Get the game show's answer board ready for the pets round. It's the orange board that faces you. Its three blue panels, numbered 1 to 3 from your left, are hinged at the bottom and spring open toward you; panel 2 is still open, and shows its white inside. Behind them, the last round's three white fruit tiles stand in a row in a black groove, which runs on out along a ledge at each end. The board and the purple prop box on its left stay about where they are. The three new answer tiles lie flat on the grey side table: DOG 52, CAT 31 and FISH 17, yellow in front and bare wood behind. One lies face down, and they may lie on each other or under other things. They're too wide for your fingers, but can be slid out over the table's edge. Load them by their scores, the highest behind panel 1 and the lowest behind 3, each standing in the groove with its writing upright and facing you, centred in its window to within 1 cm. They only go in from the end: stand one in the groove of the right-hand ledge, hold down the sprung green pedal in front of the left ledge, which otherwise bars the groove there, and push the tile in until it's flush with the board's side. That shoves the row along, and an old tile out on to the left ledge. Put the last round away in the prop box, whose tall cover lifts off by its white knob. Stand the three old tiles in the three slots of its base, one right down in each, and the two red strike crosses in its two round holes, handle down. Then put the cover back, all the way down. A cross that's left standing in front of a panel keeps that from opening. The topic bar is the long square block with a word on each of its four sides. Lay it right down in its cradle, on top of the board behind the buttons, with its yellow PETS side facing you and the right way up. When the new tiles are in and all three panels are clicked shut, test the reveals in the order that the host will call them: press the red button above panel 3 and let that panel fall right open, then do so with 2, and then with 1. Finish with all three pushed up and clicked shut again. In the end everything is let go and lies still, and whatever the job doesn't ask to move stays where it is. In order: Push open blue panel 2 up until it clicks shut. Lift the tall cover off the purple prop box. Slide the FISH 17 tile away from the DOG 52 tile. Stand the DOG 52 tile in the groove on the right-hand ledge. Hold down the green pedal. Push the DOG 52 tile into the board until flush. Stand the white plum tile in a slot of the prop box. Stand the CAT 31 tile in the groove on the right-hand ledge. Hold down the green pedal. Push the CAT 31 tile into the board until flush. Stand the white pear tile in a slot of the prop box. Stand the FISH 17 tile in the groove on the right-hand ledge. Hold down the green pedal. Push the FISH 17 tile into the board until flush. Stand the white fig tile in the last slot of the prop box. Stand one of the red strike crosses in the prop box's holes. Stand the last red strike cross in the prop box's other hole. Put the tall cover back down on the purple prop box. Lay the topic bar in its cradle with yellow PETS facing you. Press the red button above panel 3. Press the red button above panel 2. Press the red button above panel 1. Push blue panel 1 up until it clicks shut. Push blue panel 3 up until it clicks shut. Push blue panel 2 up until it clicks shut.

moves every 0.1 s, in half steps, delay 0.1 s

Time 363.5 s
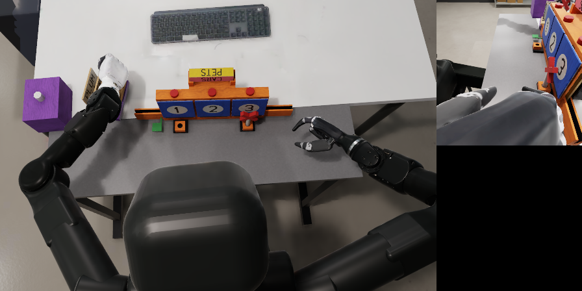C572 R549744339412547494491496600034e614681279 L413756391447577536548492587028e394716302

L498504500
L496510500
L496514500
L498514498
L500514498
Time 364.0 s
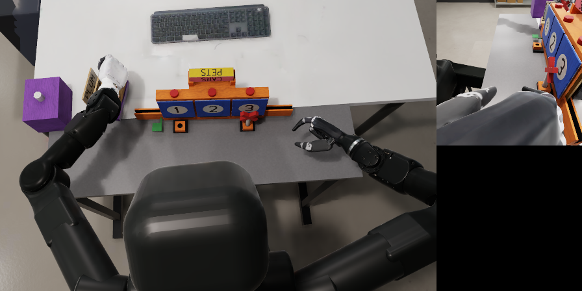C572 R549744339412547494491496600034e614681279 L412758391448577536548492587028e394717302

L500516498
L498512500
L498512500
L500514498
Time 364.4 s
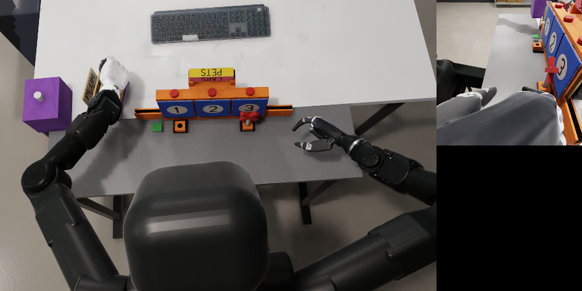C572 R549744339412547494491496600034e614681279 L412760391448577537549492587028e394718301

L500512498
L500508498
L500504498
hold
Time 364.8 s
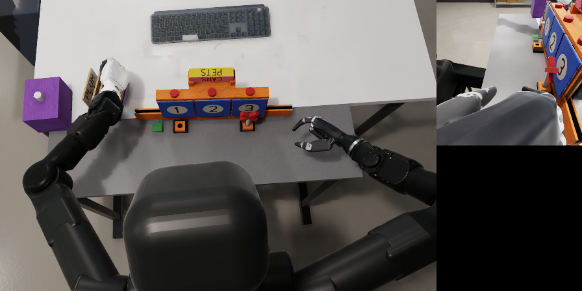C572 R549744339412547494491496600034e614681279 L412761391448577537548492587028e395719301

L498504498
hold
L500508498498486500490
L500512498498472500490
L504514498498466500490
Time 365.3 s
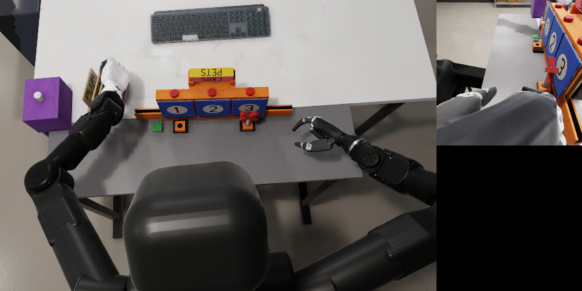C572 R549744339412547494491496600034e614681279 L412762391446577534543491590028e396720302

L504516498498464500490
L504514498498478498518e535526509
L506512498498494498518e518520499
L504514494498500498515
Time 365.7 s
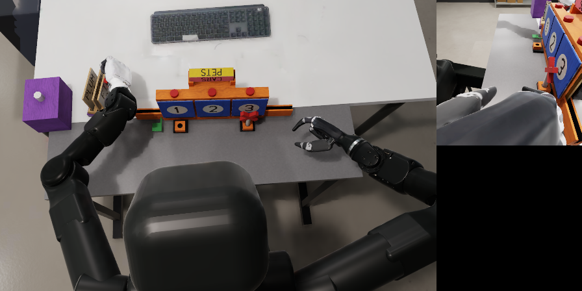C572 R549744339412547494491496600034e614681279 L413762391440577524526490596033e403723305

L500510496498500500505
hold
hold
hold
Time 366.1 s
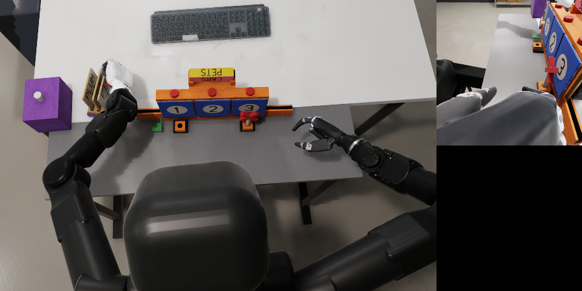C572 R549744339412547494491496600034e614681279 L413764390440577523526492596035e403724305

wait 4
L514494495
L529486490
L541456487
L543428489e505490508
L567412489504516498500e501488508
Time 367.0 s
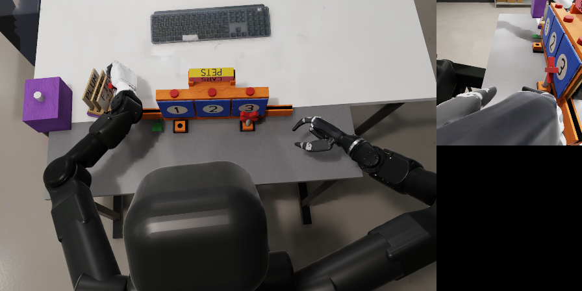C572 R549744339412547494491496600034e614681279 L417761387439577520525495597035e404724305

L588422481502528498500
L584442475500530500505
L568454475500524500505
L556456474500520500500
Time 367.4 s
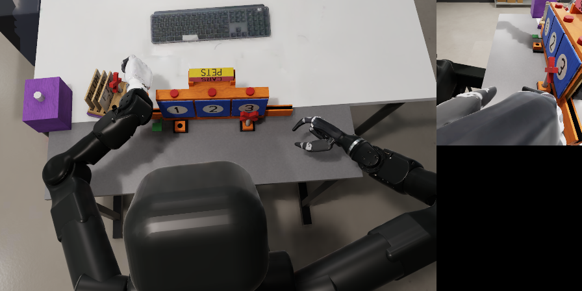C572 R549744339412547494491496600034e614681279 L433748384445578531541493591036e404721307

L535472483500514502500
L538474481502514502500
L546474474500518502500
L561470467498524500500
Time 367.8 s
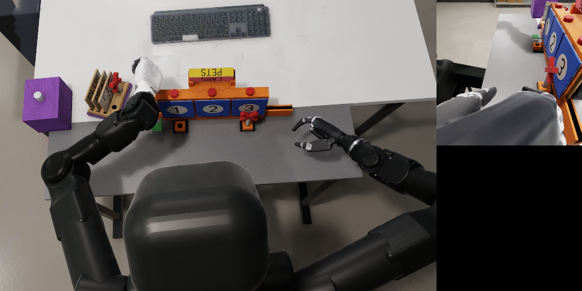C572 R549744339412547494491496600034e614681279 L443742379449577537553494585037e405719308

L540476479500516500500
L540480479500516502505e499474510
L551484470500518502505e501470512
L561476465500522502500
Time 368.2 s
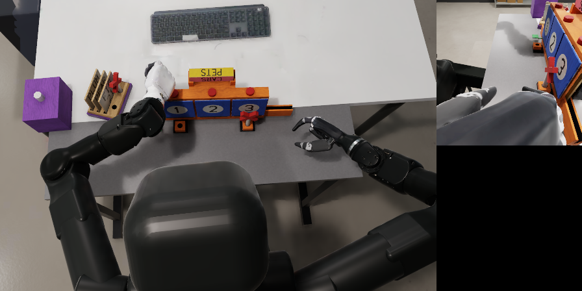C572 R549744339412547494491496600034e614681279 L452739375453578542562495578038e405717309

L538480477500514500500
L540490477500516500505
L555498466500520502505
L569500459498526502500e515484513
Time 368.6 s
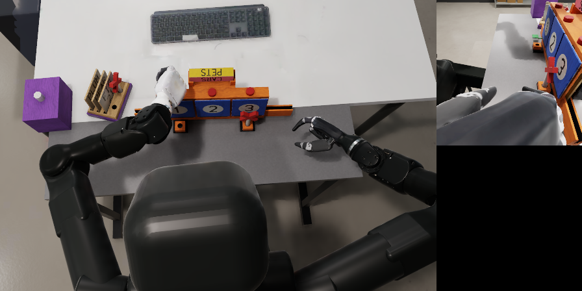C572 R549744339412547494491496600034e614681279 L460736370458577548570494571040e406714311

L548500472498518502500e509478511
L544500477502516500500
L554506472500520500500
L571516462498526500500
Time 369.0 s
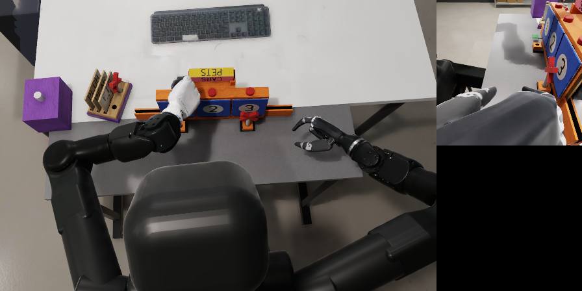C572 R549744339412547494491496600034e614681279 L470737364464577552579496561040e409712313

L548510474500518500500
L546516476500518500505e515498507
L554524474500520500505e519500508
L565530469498524502500
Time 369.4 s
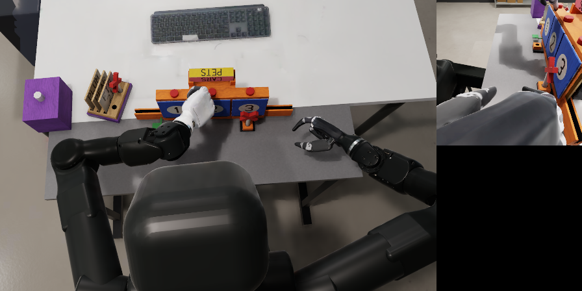C572 R549744339412547494491496600034e614681279 L481741358472578556588497548042e413713314

L546518480500516500500
L545520484500516500500
L553530484500520500500
L566538479498524502500
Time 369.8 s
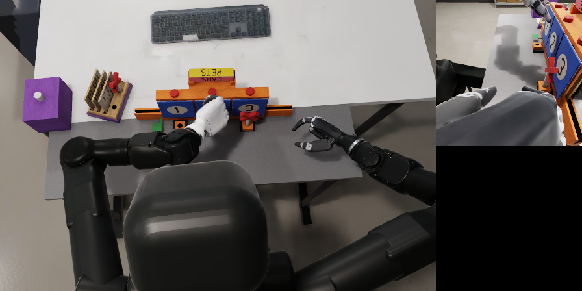C572 R549744339412547494491496600034e614681279 L490744355479578559593496537042e417714315

L541530485498516502500
L543528491500516500500
L553534494500518500500
L561542491498520502500
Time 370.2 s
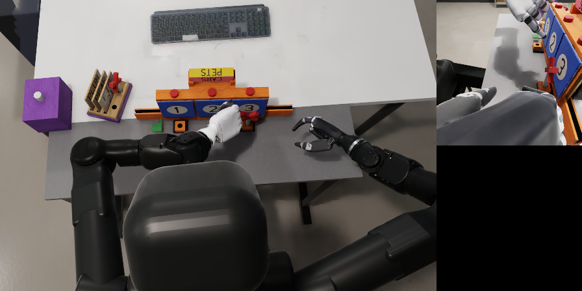C572 R549744339412547494491496600034e614681279 L501751353488578562597497523042e423717316

L545530492498514502500
L536522499500512502500
L534518503500512500500
L532516503500512500500
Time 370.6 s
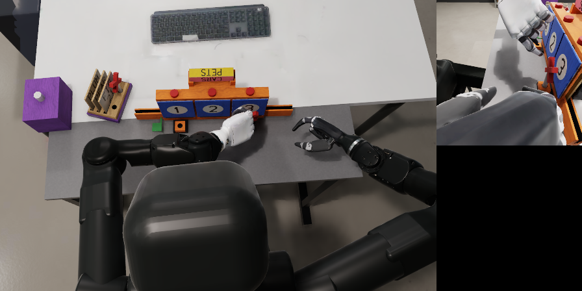C572 R549744339412547494491496600034e614681279 L509756352494579562599498513042e428719316

L528512504500510502500
L522510504500506502500
L518506503500506500500
L516506501
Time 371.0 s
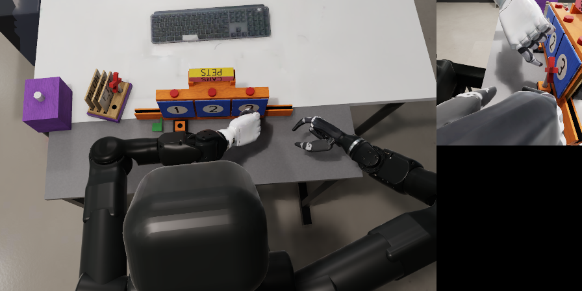C572 R549744339412547494491496600034e614681279 L513758353496579561600498508042e431720317

L514506503502504502500
L516506503502506502500e513482507
L516504501502506500500e511480509
L508500505
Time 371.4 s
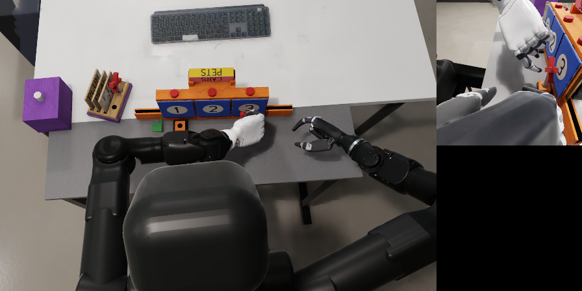C572 R549744339412547494491496600034e614681279 L516760353499579562600499504042e433719317

L504498502
hold
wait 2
L501508512
L500518522
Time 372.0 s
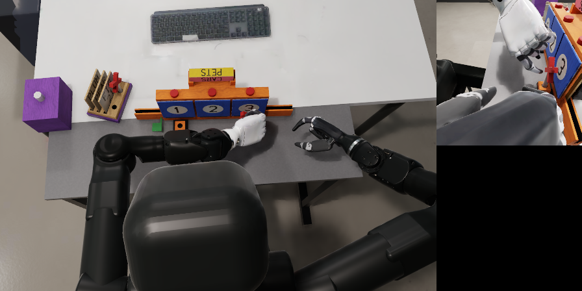C572 R549744339412547494491496600034e614681279 L517760354499578562600498504042e434717318

L498518522
L497514518
L499512516
L499512516
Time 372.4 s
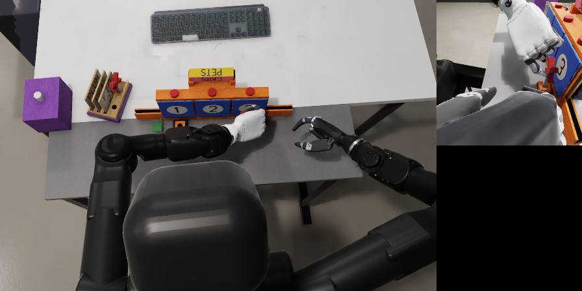C572 R549744339412547494491496600034e614681279 L517762358499579562600498504042e435718318

L499510512e506488504
L499506510e504486506
L499502514
L499500518
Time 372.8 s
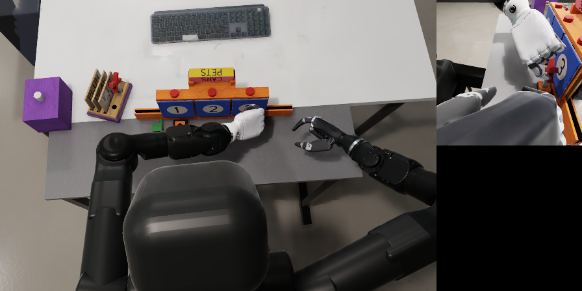C572 R549744339412547494491496600034e614681279 L517764360499579562600498504042e436717318

L499502512
L500502506498500500460
L502502498498502502460
L498500500500500502477
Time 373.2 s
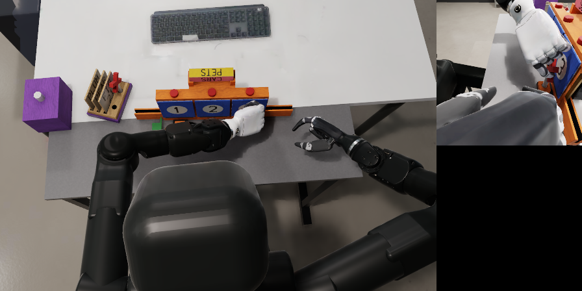C572 R549744339412547494491496600034e614681279 L517764362500579561600498503028e436716319

L498500500500500502477
L498500500500500502477
hold
hold
hold
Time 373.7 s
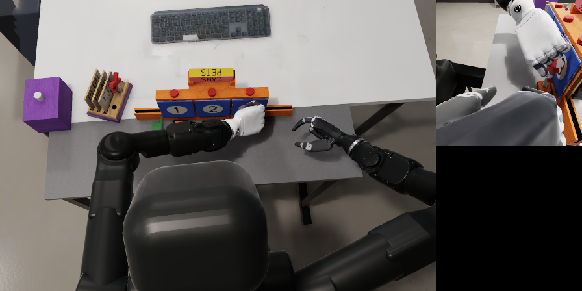C572 R549744339412547494491496600034e614681279 L517764362499579562600498503027e436716319

hold
L498484500
L498466498
L496454498
L496450500
L480456478502496498490
